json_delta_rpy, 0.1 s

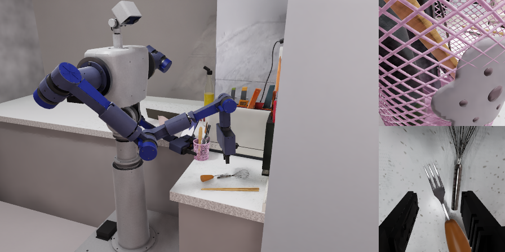R 518 -5 90, 5 10 -99, 49 -87 -6, 29. L 344 145 37, 94 -34 -8, -34 -94 1, 81. Camera 756 -1148 670, -32 88 -34, 94 34 0

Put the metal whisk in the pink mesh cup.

{"right": {"position": {"x": 4.3, "y": -1.5, "z": -6.2}, "rotation": {"roll": -0.8, "pitch": 0.7, "yaw": -0.5}, "grip": 0.34}, "left": {"grip": 0.90}}
